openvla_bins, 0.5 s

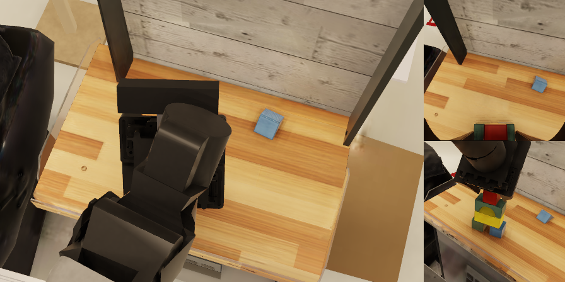R -39 36 679, 2 -39 92, 100 3 -1, 56. Camera 753, 0 -36 -93

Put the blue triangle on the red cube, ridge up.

127 128 105 128 128 128 191
